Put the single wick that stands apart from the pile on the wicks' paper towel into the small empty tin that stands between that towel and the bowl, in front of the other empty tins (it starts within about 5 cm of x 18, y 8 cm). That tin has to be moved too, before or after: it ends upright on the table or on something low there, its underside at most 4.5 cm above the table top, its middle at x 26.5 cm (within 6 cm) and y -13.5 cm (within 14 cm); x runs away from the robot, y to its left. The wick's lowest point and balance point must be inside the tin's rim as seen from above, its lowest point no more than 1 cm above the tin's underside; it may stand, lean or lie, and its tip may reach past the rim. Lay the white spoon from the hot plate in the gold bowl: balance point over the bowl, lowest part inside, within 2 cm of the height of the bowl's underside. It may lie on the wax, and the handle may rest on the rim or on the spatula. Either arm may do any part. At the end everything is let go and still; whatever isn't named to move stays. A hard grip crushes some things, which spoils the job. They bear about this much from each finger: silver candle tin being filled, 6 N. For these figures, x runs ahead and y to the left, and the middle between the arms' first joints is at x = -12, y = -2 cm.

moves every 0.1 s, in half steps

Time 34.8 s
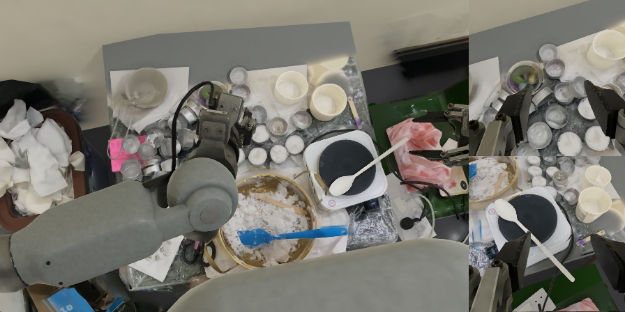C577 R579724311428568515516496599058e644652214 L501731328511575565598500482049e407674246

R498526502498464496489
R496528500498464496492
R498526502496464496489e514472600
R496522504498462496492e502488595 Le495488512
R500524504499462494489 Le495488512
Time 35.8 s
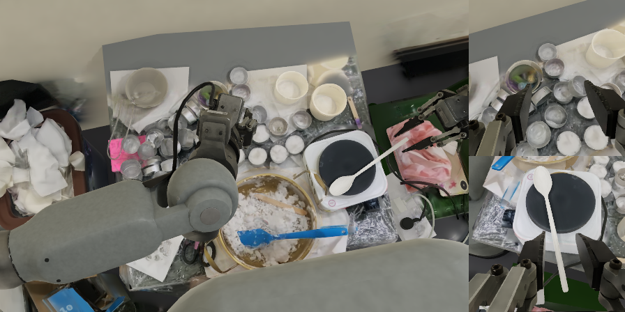C577 R577734311437572471457499590031e644652251 L502732328512575565598500482049e407673247

R496508506500488500500e495492536
R500508504500488498494
R502510502498484498494
R496512502498480498500e493476554
R500510502500486498500
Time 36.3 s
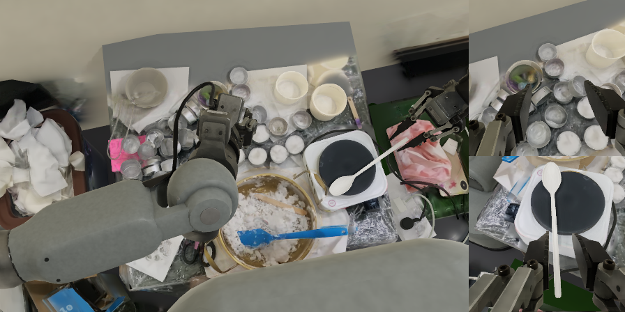C577 R576737311443573462445500583025e642650261 L502732328512575565598500482049e406673248

R504504504500494498500
hold
hold
hold
hold
R481518484
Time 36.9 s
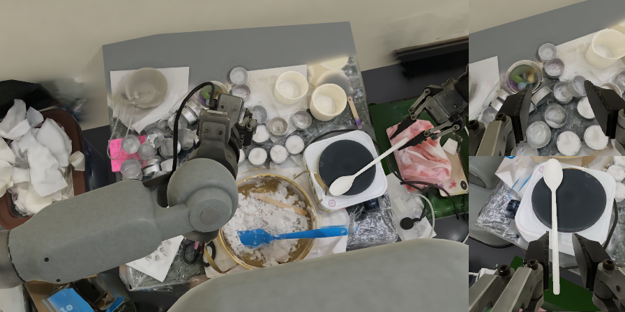C577 R576737311444573462444500583025e642649262 L502732328512575565598500482049e406673248

R468532473
R472528470
R478524476e501490506
R481526482e503486508
R484524481
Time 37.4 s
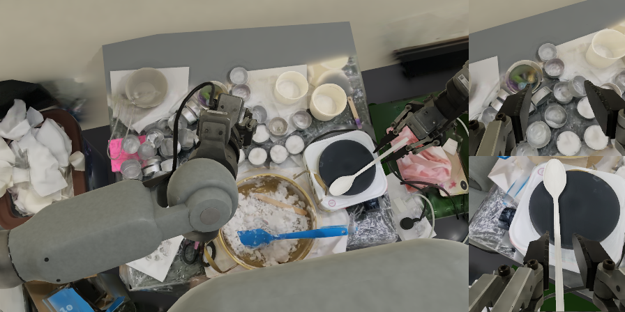C577 R570744306443573462444500583025e642649263 L502732328512575565598500482049e406673248

R487518485
R491510491
R493510489
R493512493e501490508
R493514491e499490510
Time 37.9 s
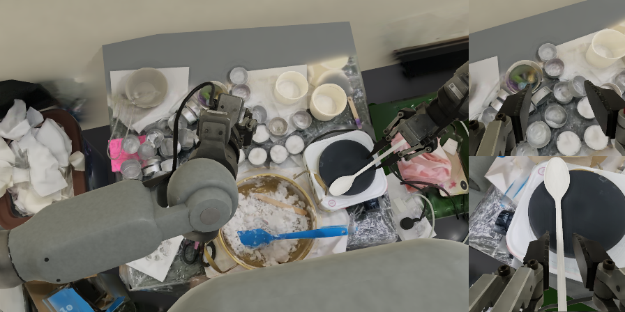C577 R567748304443573461444500583025e641649264 L502732328512575565598500482049e406673248

R497510494
R498510496
R496512498
R496510496
R498508496500500500476
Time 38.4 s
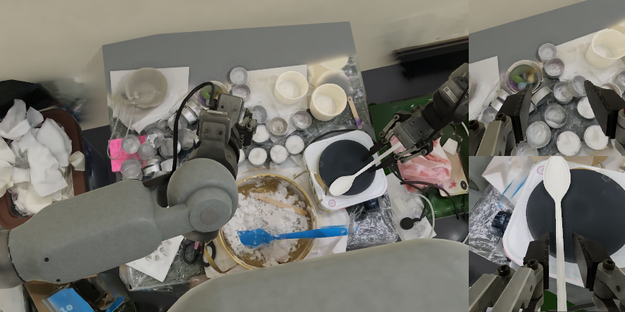C577 R566749303443573461444500583020e641649264 L502732328512575565598500482049e406673248

R502504496500500500476
R502504496500500498485e502492504
R502502498500500498493e501492506
R502502498500498498493
R502502498500500500493
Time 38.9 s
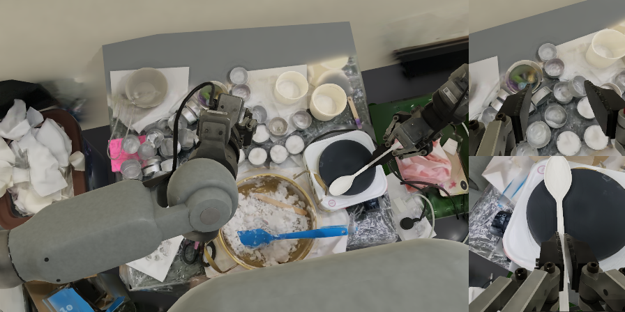C577 R566750303443573462444500583008e642648264 L502732328512575565598500482049e406673248

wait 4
R496468496
R491436493
R461442489502512496493
R433466482505524492493
R448484472502514496493
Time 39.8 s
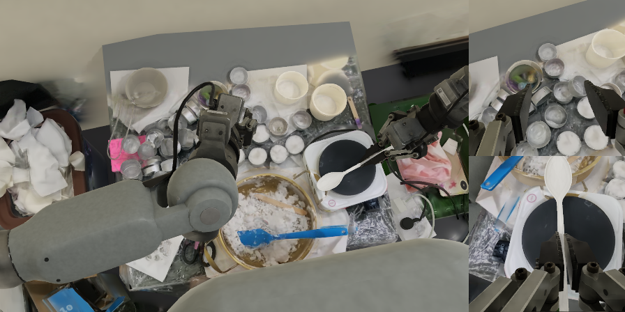C577 R559741301443576469454501589008e646641260 L502732328512575565598500482049e406673248

R449492468502512496493
R440500471505522492493
R439496463503518494493
R439496461501518494493
R432498468503522492493
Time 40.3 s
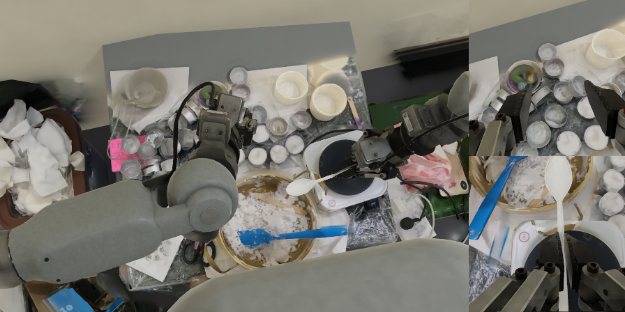C577 R548742297444581482470501595008e648638257 L502732328512575565598500482049e406673248

R437494463502518496493
R435496462502518496493
R433504464501524492493
R441498465500516496493
R456512470501506494493e486544499
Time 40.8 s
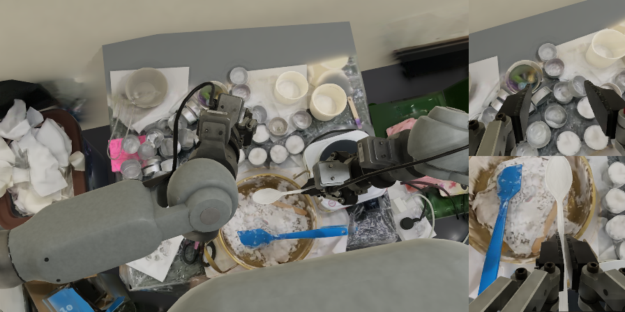C577 R533744290449586495489500599008e646642257 L502732328512575565598500482049e406673248

R469528483501502490493e479554506
R463526485501500492493
R480512494
R486510497500500496493
R494516501501498494493
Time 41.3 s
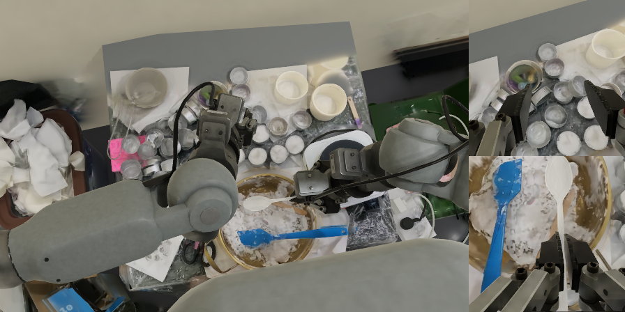C577 R528749287455589495490500599008e642651258 L502732328512575565598500482049e406673248

R490518499
R496516502502500496493
R496514500
R492510497500498498493
R496510498500498496493
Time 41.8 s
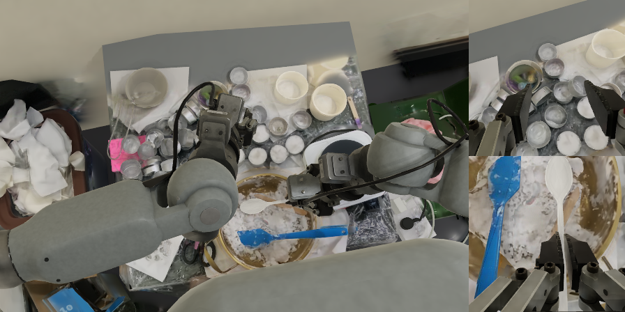C577 R527753287458591495489500599008e640655260 L502732328512575565598500482049e406673248

R496510502
R496508502500498498493
R498504502e495498516
Re499494512
hold
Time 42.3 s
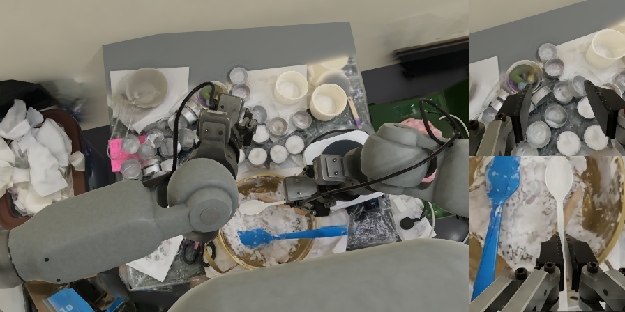C577 R527755287460591495488500599008e639656262 L502732328512575565598500482049e406673248

hold
hold
R500500502500500500515
R498500500500500500515
R500500500500500500512
hold
